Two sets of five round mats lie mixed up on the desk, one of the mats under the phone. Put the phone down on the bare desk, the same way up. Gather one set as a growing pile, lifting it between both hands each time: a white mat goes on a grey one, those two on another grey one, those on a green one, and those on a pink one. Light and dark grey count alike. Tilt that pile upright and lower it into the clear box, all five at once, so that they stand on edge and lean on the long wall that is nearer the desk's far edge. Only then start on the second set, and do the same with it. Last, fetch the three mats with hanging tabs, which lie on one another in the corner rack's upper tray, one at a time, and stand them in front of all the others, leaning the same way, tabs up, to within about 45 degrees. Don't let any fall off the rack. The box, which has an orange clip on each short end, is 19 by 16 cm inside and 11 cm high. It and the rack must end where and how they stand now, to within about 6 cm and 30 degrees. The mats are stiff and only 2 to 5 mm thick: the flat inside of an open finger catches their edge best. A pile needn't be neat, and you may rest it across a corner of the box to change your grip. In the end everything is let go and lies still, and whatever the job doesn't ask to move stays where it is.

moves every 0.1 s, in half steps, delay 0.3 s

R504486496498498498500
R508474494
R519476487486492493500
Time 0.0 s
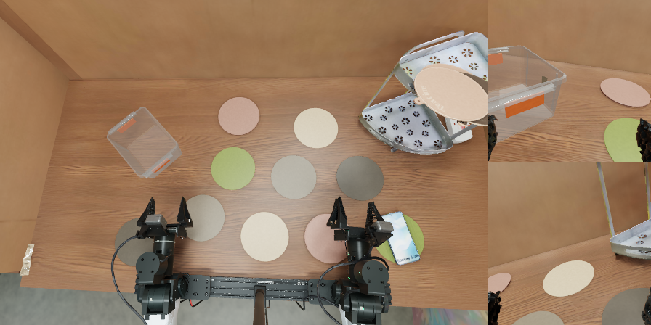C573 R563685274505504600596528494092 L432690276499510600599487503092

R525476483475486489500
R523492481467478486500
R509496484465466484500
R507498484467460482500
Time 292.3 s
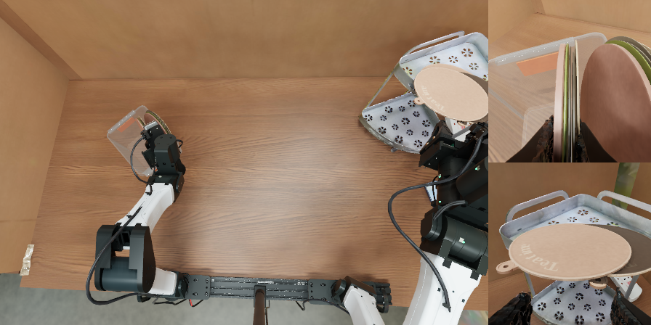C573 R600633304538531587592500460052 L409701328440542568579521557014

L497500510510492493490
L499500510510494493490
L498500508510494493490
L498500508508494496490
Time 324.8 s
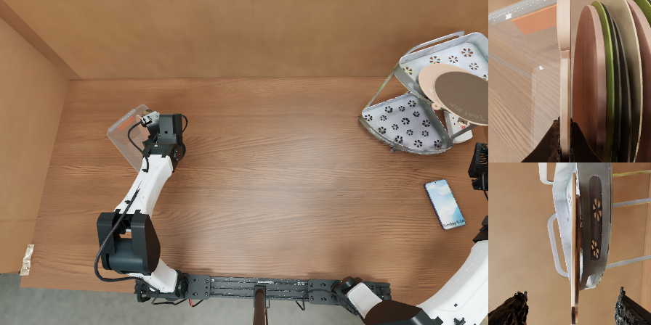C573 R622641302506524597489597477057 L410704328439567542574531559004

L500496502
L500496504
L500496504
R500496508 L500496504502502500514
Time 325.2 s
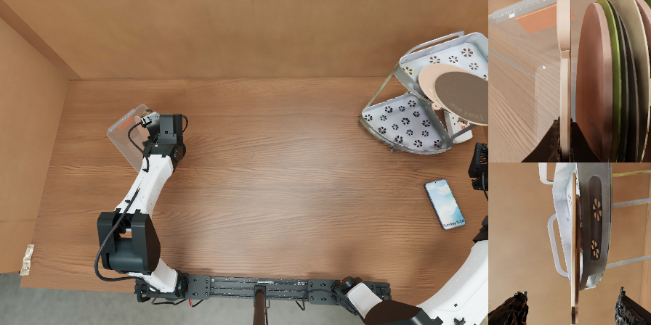C573 R622641302506524597489597477057 L410705327438567541574532559004

R501492516502500498500 L500496504502502500510
R504486530504500496500 L502488504502502498506
R502474542506500494500 L504482504504502498500
R501474550506500494500 L508460506508502498500
R495478552506500494500 L512438507512502497500
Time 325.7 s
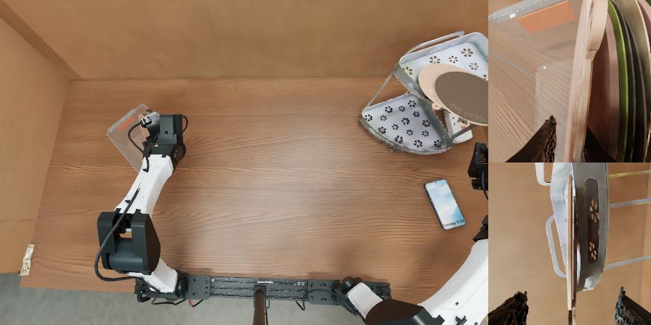C573 R623642303505524597488596477057 L410704327438567541574532559014

R496482542 L522414505516502497500
R496484532 L532396500520500497500
R497494520500502500500 L533388486520500497500
R493502514500502502500 L531396476520498497500
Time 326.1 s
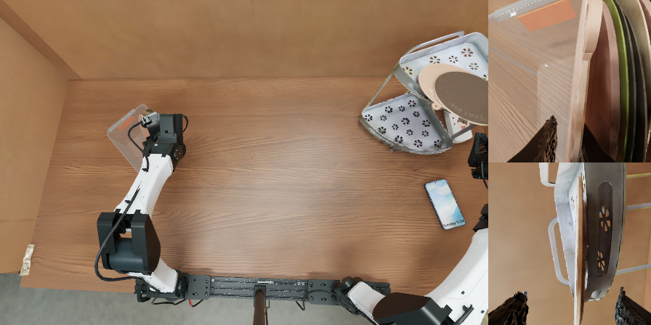C573 R624643310505523597490597477057 L411701326438568540574534558014

R493502510 L519418479516498497500
R491500511 L515432485516498497500
R490502509 L515440483512498497500
R488504509 L513450487512498497500
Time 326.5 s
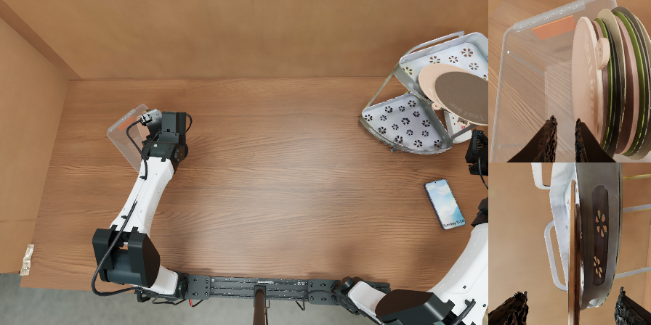C573 R624643311506523597489597477057 L416690322438566543574532559014

R488504509 L508464496512500497500
R490502507 L504478500510500497500
R496500502 L502488500506500498500
L502494498
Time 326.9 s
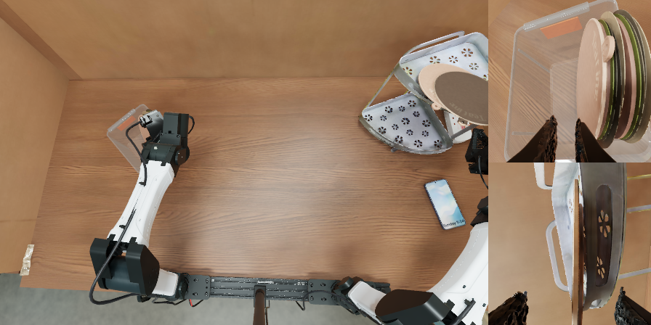C573 R623643312506524597489597477057 L417688321438566542574532559014

L502500498502500498500
L502508496
L502514494498500498500
L502516494
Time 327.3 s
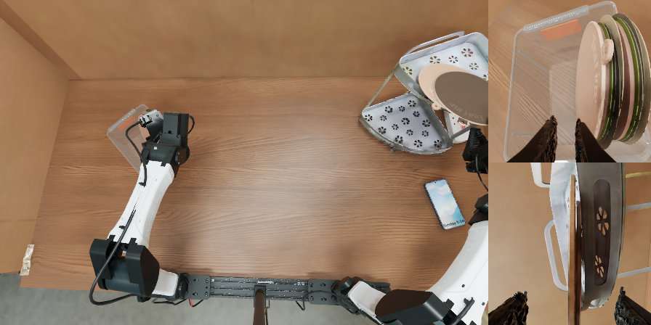C573 R623644312506524597488597477057 L417688321438566543574531559014

R498498500500498500460 L502516494
R498498500500498500460 L502516494
R498498500500498500464 L502516494
R500498500500500500482 L502516492
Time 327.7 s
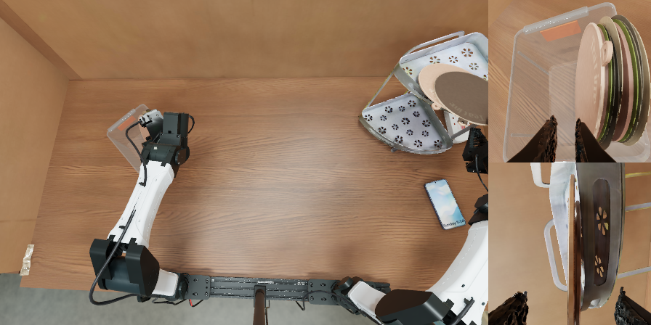C573 R623644312506524597488597477037 L417688321438566543574531559014

L502516494
L502516494
L502512496
L502508498
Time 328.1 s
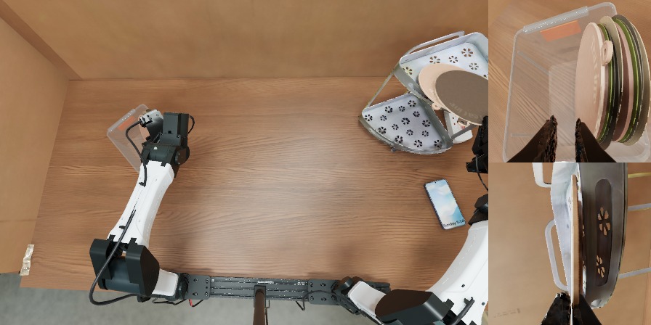C573 R623643313506523597489597477004 L417689321438566543574531559014

L502504498
hold
hold
hold
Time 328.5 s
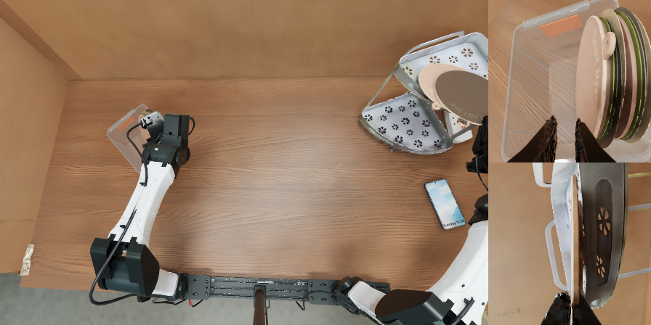C573 R623643313506523597489597477004 L417690320438566542574532559014

R500486500 L508480502504506498500
R500476500500500498498 L514458501508512498500
R500444492504500496498 L537454510504538500500
R497414488508500492498 L559450519502562502500
R492392454511500485498 L577454520498580508500
R486384423515498483498 L587462518495590514500
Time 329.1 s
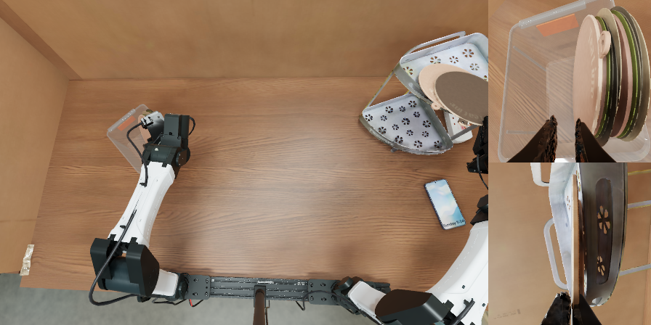C573 R622641312506527596486596474004 L420688322443566549579528554014

R469414409511496485498 L591464511497594522513
R451430412511492485498 L590460507501596528513
R408452463513478481498 L592454501508594534519
R384480504513470481498 L592450497514592537513
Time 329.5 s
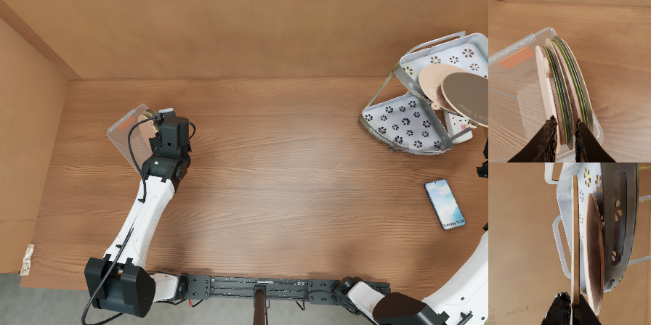C573 R621632302508527596484596475004 L432683326465562570593531520023

R371508531511466483498 L592448489518590543519
R364522537509466486498 L589446483522588547514
R365522529509472488498 L589444477529584551519
R371518523511476487498 L589442473535582550513
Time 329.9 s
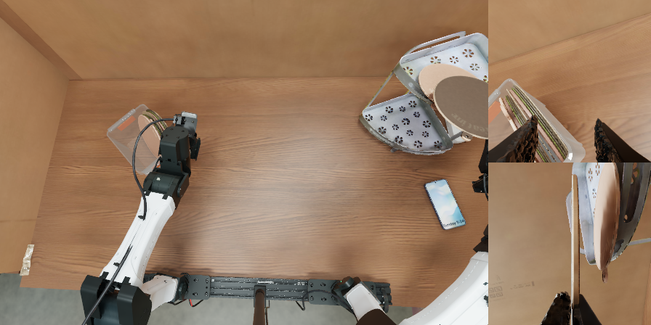C573 R606629301498522598493597478004 L443679327486553584589543488045

R375518516513480489497 L586442464539578554515
R377520514514480491497 L582442458543574556510
R378524512512482495497 L582440450547570556511
R380524510512482497497 L577442446551566557507
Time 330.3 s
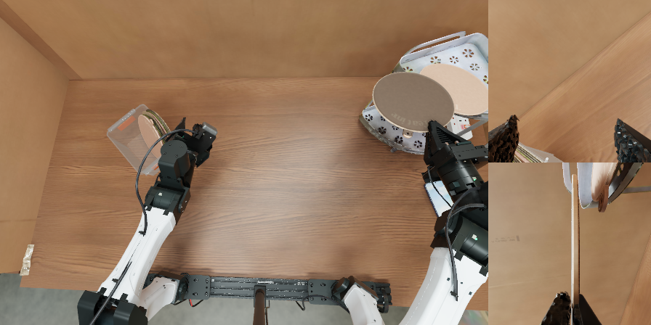C573 R578636308478518596502598482004 L456671324513535593565568466070

R382524506512484497497 L575444438557562557505
R382524504514484499497 L571448432561558557500
R388532506510486501497 L566454426561554557500
R392542510506486502497 L562460425563550555500
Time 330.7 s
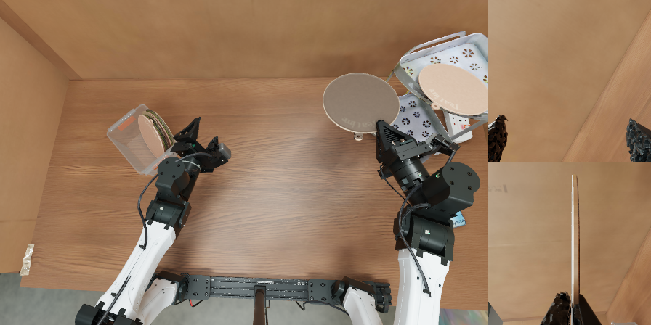C573 R555642310464514592505599487004 L467663317535516592535589472080

R392542506506488504497 L551474437552540545500
R388544504506486504497 L542490452540530536500
R388546498504486504497 L529506472521520525500
R388542494506486506497 L519512487509512518500
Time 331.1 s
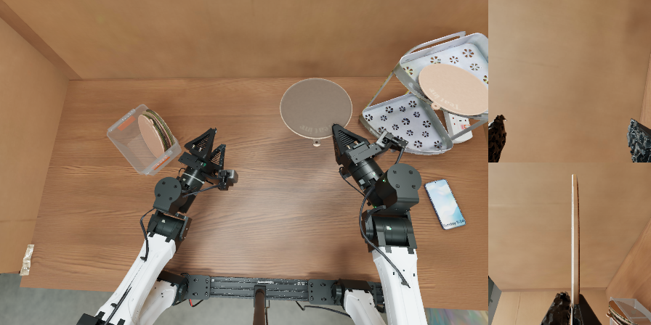C573 R536647311453510588506600492004 L474659309551502586511599492080

R389538486506488506497 L512508493505508510500
R389540482506488508497 L510504495504506506500
R407538481504490506497 L508500496504506504500
R425536482504492506497 L508496494504504504500
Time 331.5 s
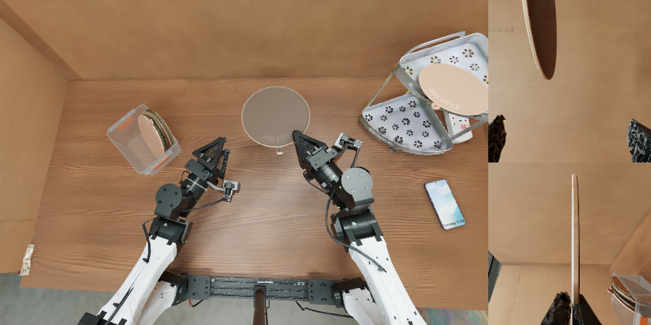C573 R511654308440505580503600497004 L476661307557501582502600497080

R455530488 L506496494504504504500
R474524493 L506496494504504504500
R494516500 L504496496
R502508502 L504496496
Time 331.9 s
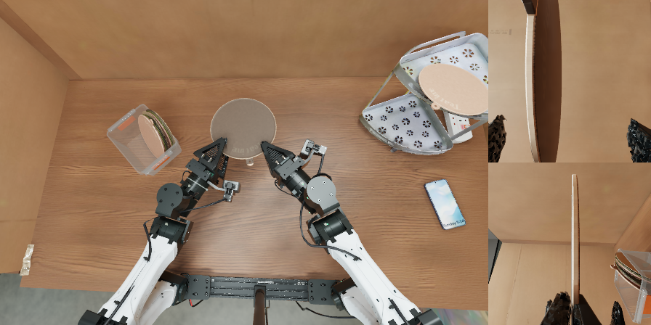C573 R497659304434502575501600498004 L477662307557501582501600498080

R504502502 L502496498
L500496498
L500496498
hold
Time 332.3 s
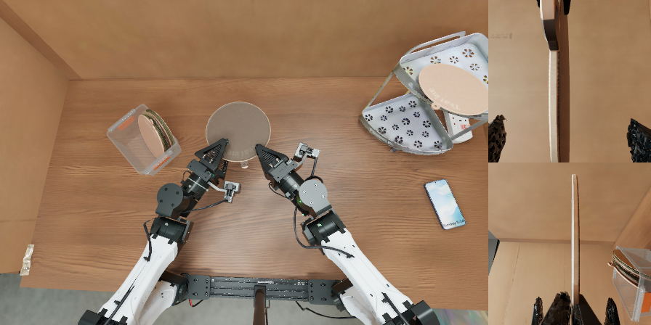C573 R497660304435502576501600498004 L477662306558501581499600499080

hold
hold
hold
hold
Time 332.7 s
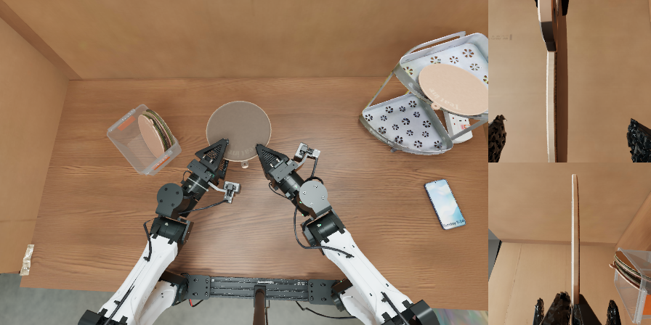C573 R497660304436501577500600499004 L477662306558501581499600499080

hold
hold
hold
hold
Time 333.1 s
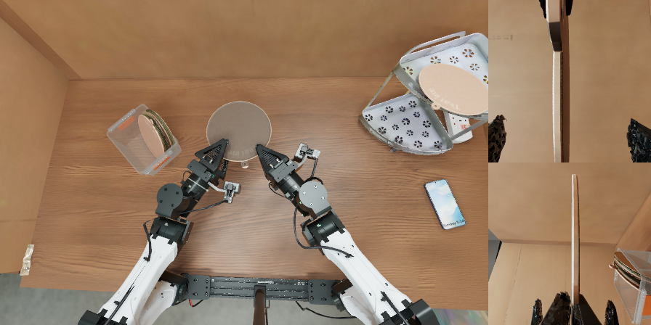C573 R497661304436501577500600499004 L477661306558501581500600499080

L500500500500500500460
L500500500500500500460
L500500500500500500460
L500500500500500500460
L500500500500500500471
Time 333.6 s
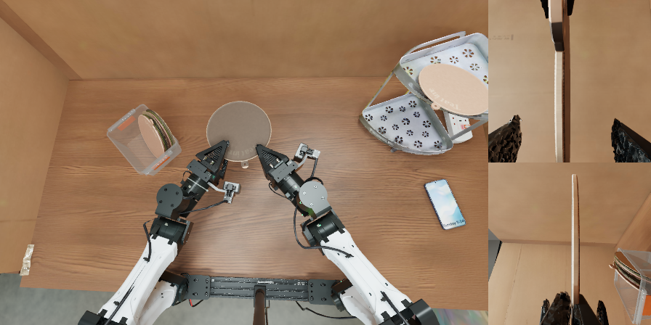C573 R497661304436501577500600499004 L477661306558501581500600499041

hold
hold
hold
hold
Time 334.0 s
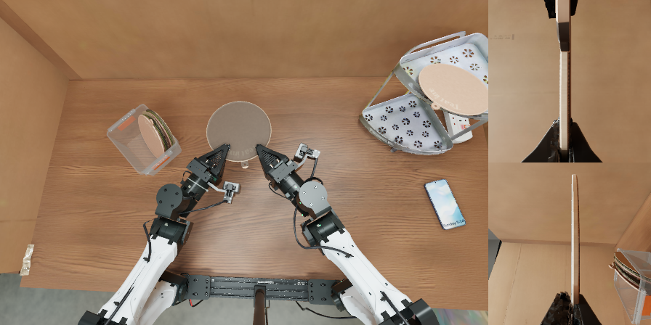C573 R497661304436501577500600499004 L477661306558500581500600499004

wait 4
R500498500500498502540
R500500500500498502540
R500500500500498500526
hold
hold
hold
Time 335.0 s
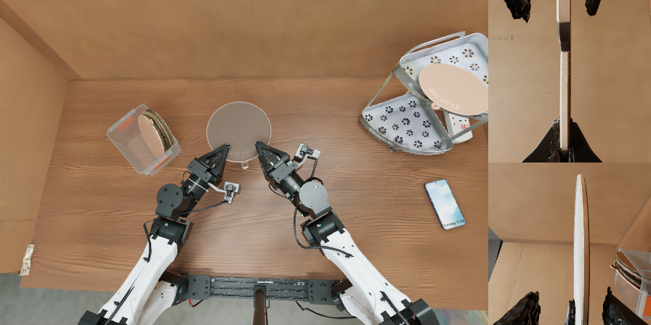C573 R497660304436500577500600500043 L477661306558501581499600500004

hold
R519490477500500502500
R536480454502500502500
R560462467504506504500 L500478500
R578442496508514504500 L498458500504500496497
R594462539500524500500 L491430514499492488498
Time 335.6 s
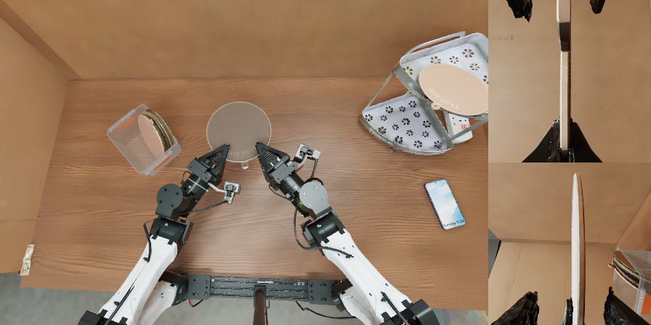C573 R499660300436502577501600498043 L477662306558502581499600499004

R601476561496530496500 L482402531495486480497
R610460568498532498505 L471408550487476475498
R614452566500534498505 L459424558480468469498
R619454558500534498505 L447446563474460465498
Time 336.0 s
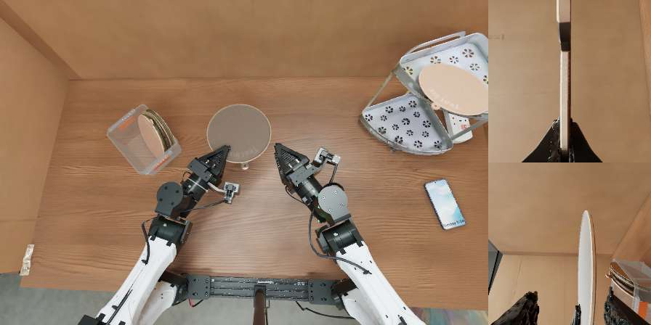C573 R516658306448506585502600494044 L477659307558507581501600490004

R623454552500534498500 L437460569470456463498
R626454544498534498500 L431464568472452463497
R628452537498532498500 L429462564476450461497
R630450527500532498500 L429462558478448461497
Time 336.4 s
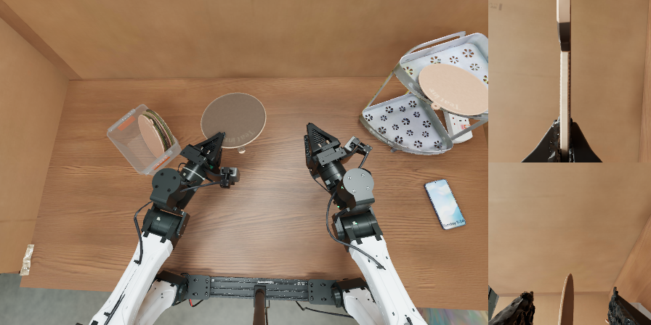C573 R536655316466511594501599489050 L472655315546516588516595475004

R631450519500532498500 L427466556478446461497
R631454509498532498505 L423468554482446461497
R630454505498532496505 L420468550484444461498
R632454495500532496505 L418472546486442463498
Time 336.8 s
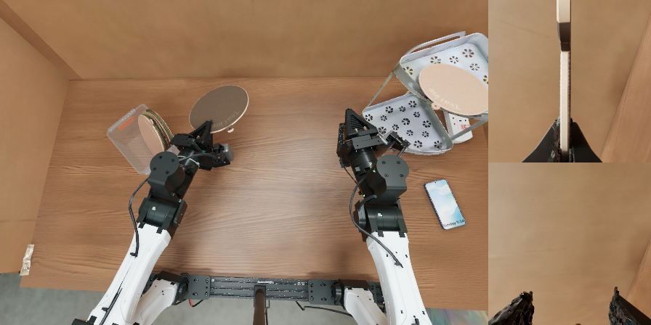C573 R559651320486516598499599484051 L464654322528526592537586465004

R632454489500532496500 L418472542488442463498
R631454479498532496500 L416472536490440464497
R629454473498532496500 L414472532492438464497
R624452466498530496500 L413472528496436466497
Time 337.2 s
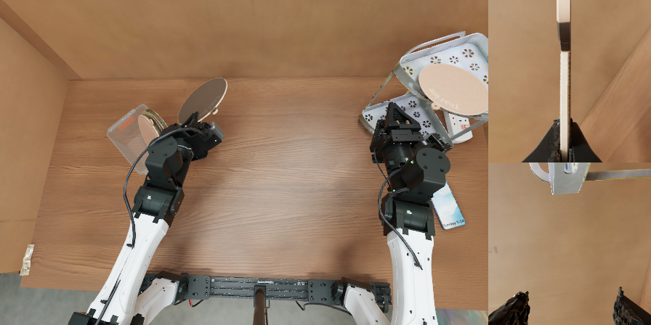C573 R579648320503520598495598480056 L455655326512534593556575465004

R622454460498530496500 L413472526500436468497
R592460465500522496500 L411474521502434470497
R567466473502516496500 L409476517502432470497
R533486486500508496500 L409474513507432472497
